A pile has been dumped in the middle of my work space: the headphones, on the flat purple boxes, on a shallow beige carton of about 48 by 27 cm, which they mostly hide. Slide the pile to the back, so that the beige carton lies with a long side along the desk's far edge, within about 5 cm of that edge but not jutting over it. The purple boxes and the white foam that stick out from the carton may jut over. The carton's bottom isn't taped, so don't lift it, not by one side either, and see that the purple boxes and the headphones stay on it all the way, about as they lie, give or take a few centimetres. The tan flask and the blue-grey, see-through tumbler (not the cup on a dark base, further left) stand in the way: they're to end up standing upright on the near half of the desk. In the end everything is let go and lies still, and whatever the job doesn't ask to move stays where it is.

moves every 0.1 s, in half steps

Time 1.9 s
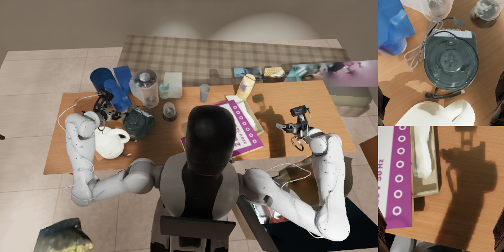C562 R634736383474557578595500531121e637710257 L414735397538560570589499454120e390746292

R499502504 L511502504
R495502507 L524502505502502500500
R495502507 L519502504
R495502507502502500500 L519504504
R496504509 L524504507e496488491
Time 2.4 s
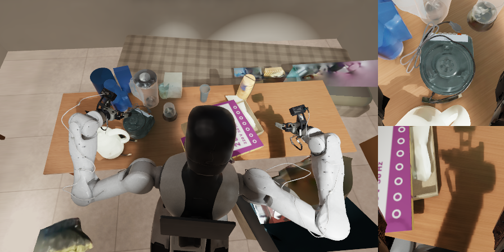C562 R634736384475557578595500530120e637710258 L418735398539559571588498453120e390746292

R494506509 L532504506502502500500e496486491
R492504510502500502500 L530506506
R492504510 L530504506502502500500
R494506509 L530504506
R494504511500502502500 L528504506502502500500
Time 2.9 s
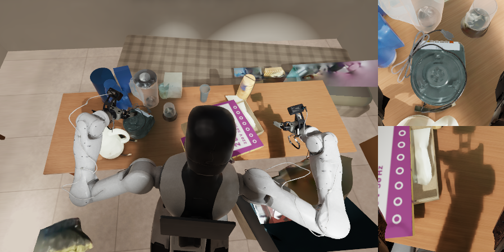C562 R632737387475556579596500530120e638710259 L425736400540557571588499452120e390744291

R492504512 L530504506
R490506512502502502500 L530506506502502500500
R491504514 L532506506
R492506512 L530506506502502500500
R492506512502502500500 L532504508
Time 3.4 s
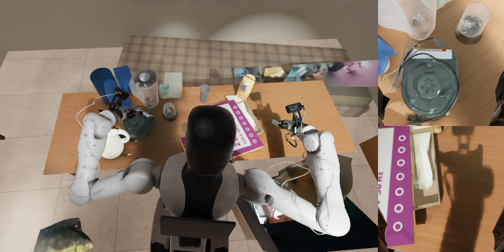C562 R631738389476555580596501528120e639711261 L432736402541556572587499451120e389743292

R492504512 L530506508
R490506510 L530506506502502500500
R491506514502500502500 L529506504502504500494
R491506516 L530506506502502498494
R491510514502502502500 L530504508
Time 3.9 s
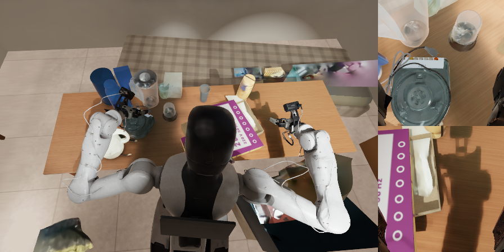C562 R629739393477552582596500527120e640712263 L439737404543554573587499450115e388741294

R489508517 L530504506500502500500
R489508515502502500500 L532504506502504502500
R489506517 L530504506
R489508515502502502500 L532506506
R489506515 L530504506502502500500
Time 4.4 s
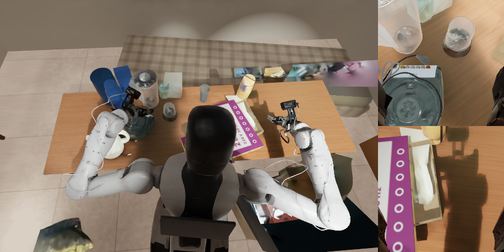C562 R627740397479550584597500525120e642712265 L446738406543553573586499449115e387738296

R491508514 L530504506
R489508517502502502500 L528506506502502498500
R491506516 L530506506
R489508515 L530506506502502500500
R489508515502502500500 L532504506
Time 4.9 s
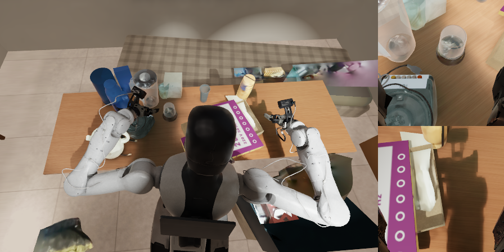C562 R625741401480549585597500523120e643714269 L454738408545551573585499448115e386735299

R491506516 L530504506
R489508515502502502500 L530504506502504500500
R491506514 L529504504
R489508515 L529504504
R489508517502502500500 L532504506502502500500
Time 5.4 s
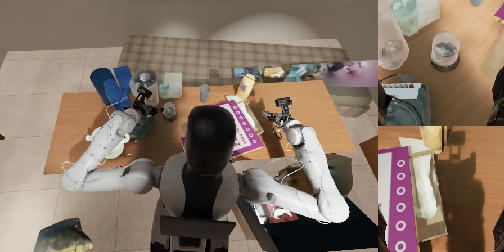C562 R623742405481547586598500521120e645715272 L461739410547549573585499447115e385730303

R491506516 L532504506
R489506515502500502500 L530506506
R489506515502502502500 L532506506502502500500
R491508516 L532504506
R489508515502500502500 L529506504502504500500
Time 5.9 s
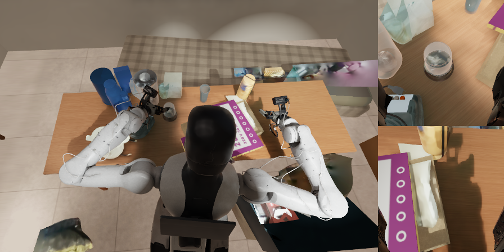C562 R620743409482545588598500520120e646717276 L468739412548547574584500446115e384723308

R491506514 L527506505
R493508516502502500495 L527508505500502498494
R491508516502504500495 L530506506500502500494
R489508515 L530508506
R489508515502500502500 L530508506502502500500
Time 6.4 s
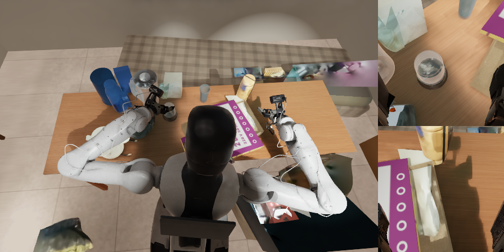C562 R618744412484543589598500518116e647719279 L475740413550546574583500444109e385715314

R489506517 L528508506
R493508516502502502500 L527508505
R491508516 L528506506502502500500
R491508514502502500500 L526506507
R491508516502504500500 L524510507
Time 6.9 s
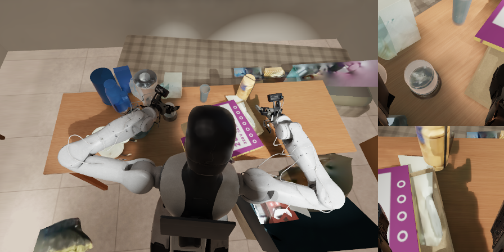C562 R616745416485540590599500516116e648721284 L483741415551544574582500443109e387708321

R489508517 L524510509502500500500
R487508515502500502500 L527510511
R491508516 L527512511502498498500
R493510516502502502500 L527510511
R491508516 L524512509
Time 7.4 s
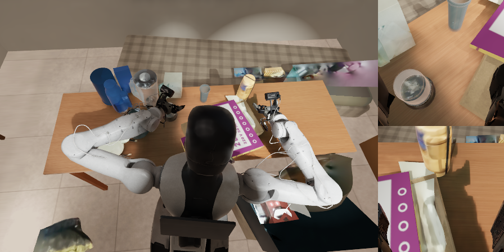C562 R614746420486538591599500515116e649723288 L489743417551542575583500444109e391701328

R491510516502504500500 L525510511502500500500
R493508514 L520508510
R490508512 L520510510
R491508514502502502500 L521510514502498500500
R491508516 L523514514
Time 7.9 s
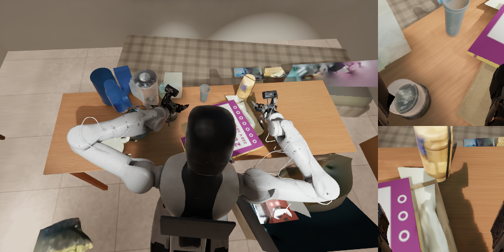C562 R612747424488536593599500513116e649725292 L495745420551540576583500444109e395698335

R489510515 L523516514502498498500
R491508516502502500500 L523514514
R493508516 L523516514502498500500
R491510516502502502500 L523514514504498499500
R493508514 L521514512
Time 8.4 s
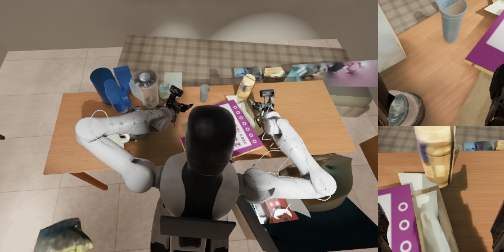C562 R610749428490534593599500511116e649729297 L501749423550537578584500446109e401696344

R492508512 L519514512502498500500
R494506511502502500500 L519512514502496498500
R494506511 L523516514502496498500
R492508512 L524516516
R493508514500502502500 L523516514502498500500
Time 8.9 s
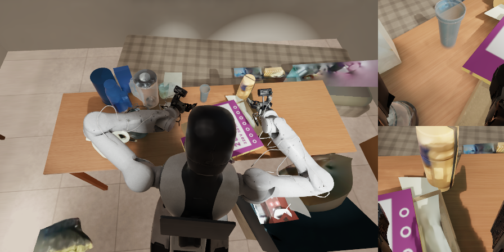C562 R608750431491533594599500510116e649731300 L506752427549535580585500448109e407698352

R495508513 L522514516
R492508512502502500500 L521516514502498498500
R494506511 L519512514504496497500
R493508508 L519514512
R497506507502502502500 L519512510e524498519
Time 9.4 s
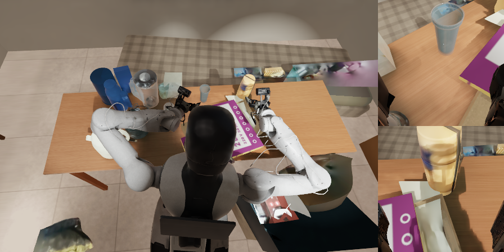C562 R607750434492531595600500509116e648733304 L512755430548533581586500449109e413700358

R497506507 L515510511502498500500e524496517
R495508507 L512508510
R497506507 L510510510
R499504504 L510508508502498500500
R499504504 L510506508
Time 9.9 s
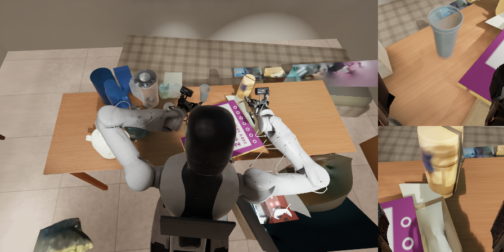C562 R606751435492530595600500508116e648734305 L514756432547531583587501450109e417700361

R499504504 L509508506
R499504504 L508506507500498498500
R499502504500502500500 L508504507e518492508
R499502504 L508504507e520490508
R497502505 L506502507502498502500
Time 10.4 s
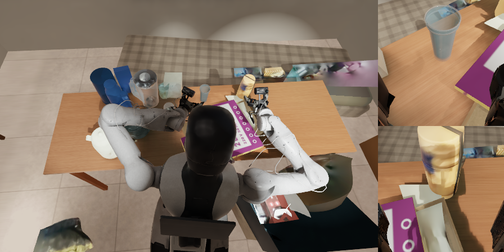C562 R605751436493530595600500508116e648734306 L517758433547531583587499451109e420700363

L503502505
L505504503
R500500502502502500500 L505504505
R499502504 L508504507502498500500
R496502503 L508504507e520492508
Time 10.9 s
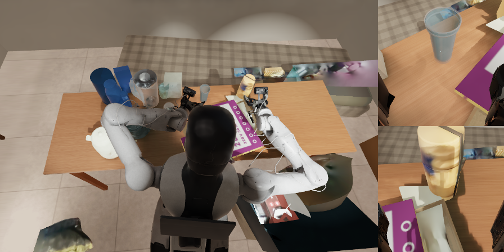C562 R605752437493529595600500507116e647735307 L518759434545530584588500452109e422701364

R499502504 L507506505e520488506
R499502504 L506502507
L503500505
hold
hold
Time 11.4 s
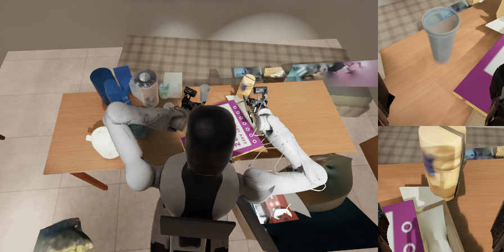C562 R604752437493529595600500507116e647735308 L519760435545530584588500452109e425699365

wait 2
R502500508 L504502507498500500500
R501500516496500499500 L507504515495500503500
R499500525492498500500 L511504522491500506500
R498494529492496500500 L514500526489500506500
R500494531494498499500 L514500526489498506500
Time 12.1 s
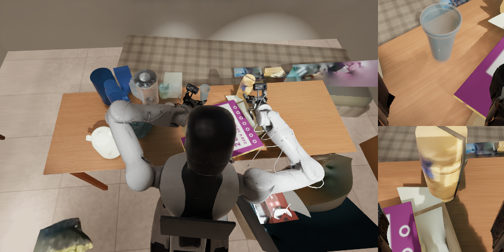C562 R605753441493535594600500508116e646737312 L521762438544537581588500452109e428697366

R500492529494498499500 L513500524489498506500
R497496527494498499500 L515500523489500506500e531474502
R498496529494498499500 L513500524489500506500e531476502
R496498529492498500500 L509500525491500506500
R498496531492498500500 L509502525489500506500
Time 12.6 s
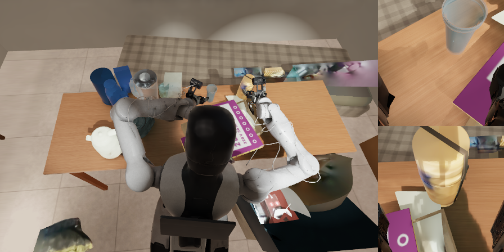C562 R605753448492541591600500509116e643738320 L525763444542548577588500453109e435693367

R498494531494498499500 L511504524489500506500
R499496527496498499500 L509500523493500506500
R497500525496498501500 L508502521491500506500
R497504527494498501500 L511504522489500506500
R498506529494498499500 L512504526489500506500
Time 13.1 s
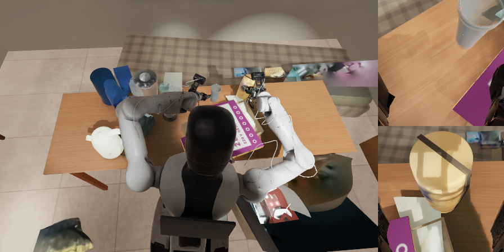C562 R604753456490547588599500511116e639738329 L528765449539559571588500452109e443691368

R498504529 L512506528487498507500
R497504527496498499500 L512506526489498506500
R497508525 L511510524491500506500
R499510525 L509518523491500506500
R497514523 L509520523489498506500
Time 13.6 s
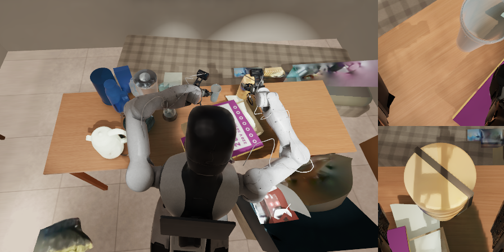C562 R604755462490549587599500511116e636738334 L531767455536567565588500452109e450692370

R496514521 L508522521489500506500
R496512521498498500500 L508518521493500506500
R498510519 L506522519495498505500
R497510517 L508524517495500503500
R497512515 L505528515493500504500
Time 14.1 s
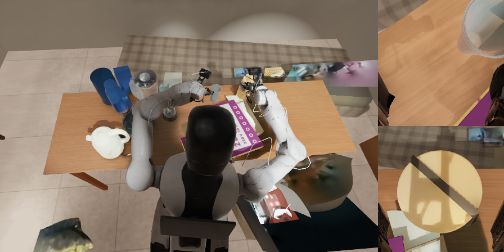C562 R604759467490550586599500512116e633739338 L534772459533573560588500452109e459696372

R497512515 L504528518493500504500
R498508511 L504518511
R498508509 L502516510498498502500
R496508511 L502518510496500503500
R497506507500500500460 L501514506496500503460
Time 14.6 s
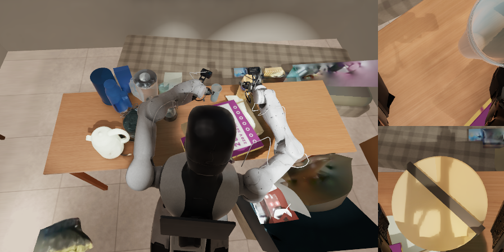C562 R603761470490550586599500512110e631739340 L535776462531576557588499452103e463700373

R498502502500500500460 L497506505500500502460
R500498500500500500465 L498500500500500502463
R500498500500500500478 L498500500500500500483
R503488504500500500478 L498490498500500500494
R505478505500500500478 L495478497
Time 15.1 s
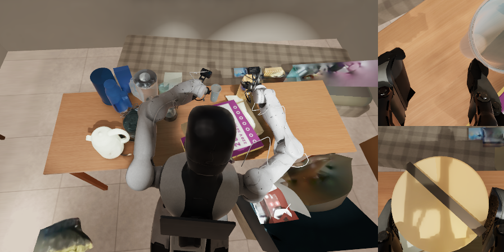C562 R604760470490551586599500512091e631739341 L535776462531576557588500452062e463700373

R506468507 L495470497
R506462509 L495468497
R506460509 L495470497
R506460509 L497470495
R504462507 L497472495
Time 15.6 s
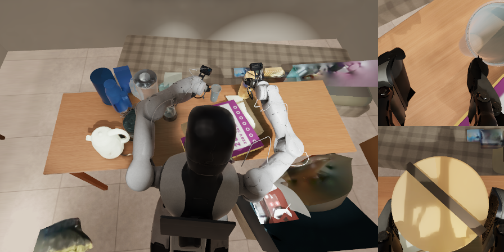C562 R605754472490551585599500512091e630736342 L534768461531576557588500452062e462696372

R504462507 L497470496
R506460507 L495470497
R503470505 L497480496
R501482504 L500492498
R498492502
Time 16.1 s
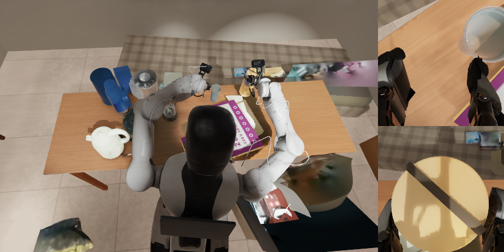C562 R607749473490551586599500511091e629734343 L533764461531576557588500452062e461693371

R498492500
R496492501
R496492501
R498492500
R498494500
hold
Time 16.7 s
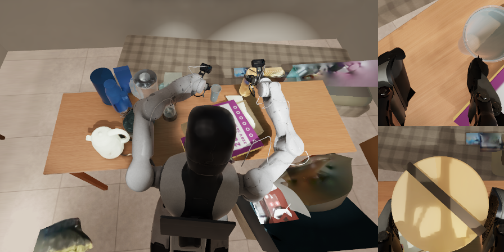C562 R606749473490550586599500512091e629734344 L533764461531576557588500452062e461693371

hold
hold
L503494495500500500540
L508490490500500500540
L518488488500502500539
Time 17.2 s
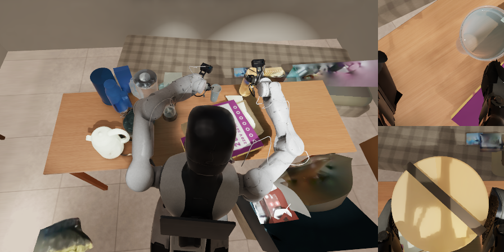C562 R606749473490550586599500512091e629734344 L534763460531576557588500453092e461693370

L524490489500502500520
L529490490500504500508
L522490496
L522494499
L526498499500504500500
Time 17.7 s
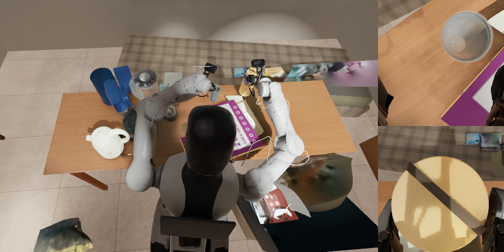C562 R606749473490550586599500512091e629734344 L540761458532576556587500451112e464692370

L530502498
L529504500500506500500
L524504499
L519510502
L522516506500504502500
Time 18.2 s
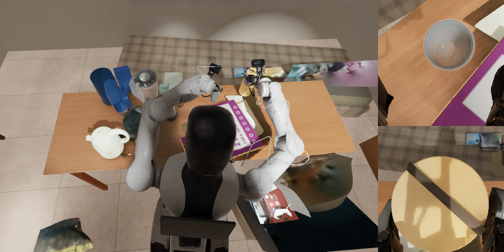C562 R606749473490550586599500512091e629734344 L546761458534576555585500447112e469694370

L526520505
L520516506
L514520507
L508526511500502500500
L506532511
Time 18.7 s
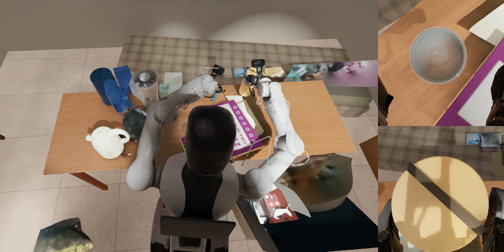C562 R606748473490550586599500512091e629734344 L551765459535577554584500445112e474699370

L504532511
L504522507
L504522507
L504526511
L504532511
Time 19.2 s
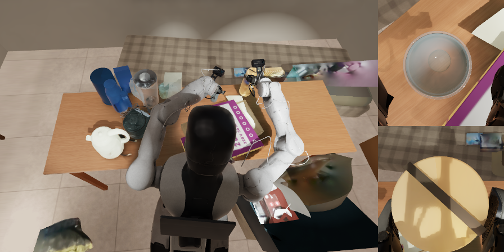C562 R606748473490550586599500512091e629734344 L553772461536577553583500445112e478705371

L504530511
L502526510
L502526510
L501516506500500500460
L500506502500500500460
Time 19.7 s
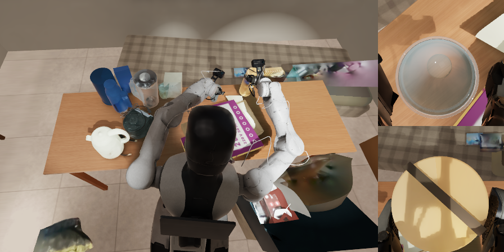C562 R606748473490550586599500512091e629734344 L554777463536577553583500445091e481710371

L498500500500500500460
L498500502500500500480
L496490501500500502487
L494478499502500502487
L493470497502500500487
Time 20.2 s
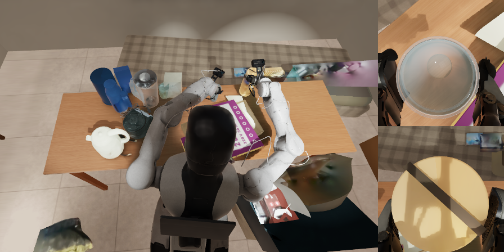C562 R606748473490550586599500512091e629734344 L553775462535577554583500445075e480708371

L493468497
L493468497
L493470497
L493470497
L493470497
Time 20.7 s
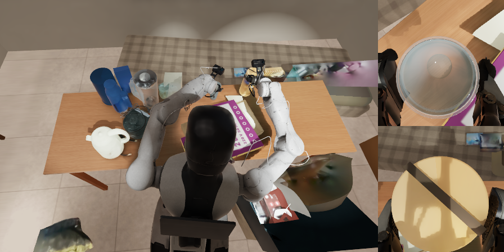C562 R606748473490550586599500512091e629734344 L552768461535577554583500445075e477703371

L493470497
L496480499
L498492500
hold
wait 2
R510498498 L491496496
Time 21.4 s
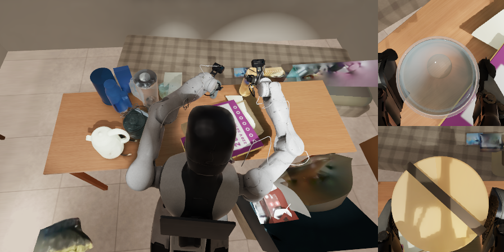C562 R606748473490550586599500512091e629734344 L551764461536577554583500445075e476701370

R519498494 L481492490
R529496492500504500490 L475486489
R529498492 L477484488
R525498493 L477484488500502500490
R525498491500502500490 L477486488
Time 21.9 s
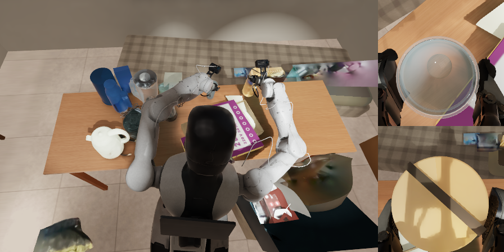C562 R612747471491550586599500511091e632733341 L545762458536577553583500445075e468695370

R527498490 L475486489
R523500493 L481488490
R523502493500504500490 L483488489500504500490
R527502490 L481490486
R529502490 L475488487
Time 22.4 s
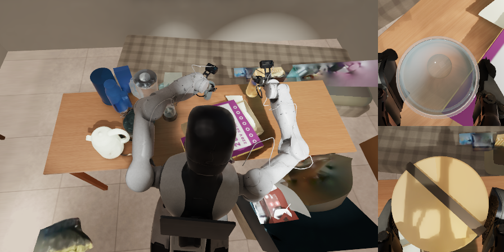C562 R618746469492549587600500509091e634733339 L540759455537577552582499443075e461690369

R529502490498502500490 L477490486
R529500490 L477490486502502500490
R531500490500504500490 L474490485502504500490
R533498491 L474490485
R521500494 L483492489
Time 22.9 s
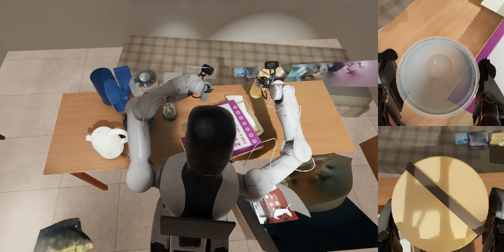C562 R624746467494549587600500507091e636733336 L534757451538577552581499442075e453686367

R521502492498504500490 L483496489500502502490
R524502489 L481496486500504502490
R528502488 L476496483
R528502488500502500490 L477496480502504500490
R528502488500504500490 L477498480
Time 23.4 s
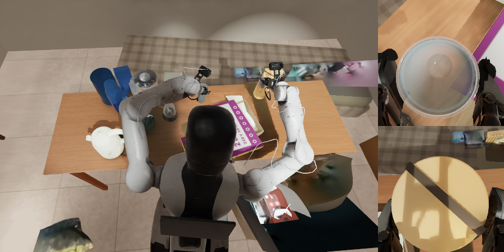C562 R630745464496549587600500505091e638732333 L529756447539577551580500440075e448683365

R528502488 L477498480500504500490
R526502488 L477496480
R520504490498502500490 L483496487
R522506489 L485498487502502502490
R521506485498504500490 L482498483502504502490
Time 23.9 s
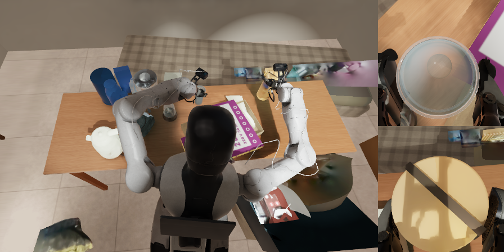C562 R635745462497550587600500504091e639732330 L525756442540577550578500438075e442681363

R525506483 L477498480500504500490e467500490
R525506483 L477498480e465500491
R525506485500504500490 L479500478500504500490
R525506485 L481500477
R523506485 L479498480500504500490
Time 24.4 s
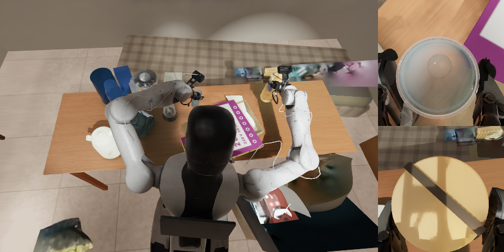C562 R641745458499549587600500501091e641732326 L519756437541577549576500435075e434680360

R520506488 L485498485
R520506486498504500490 L485498485500504500490
R521506483 L482500481
R525506481 L477500478502504500490
R525508481 L479500478
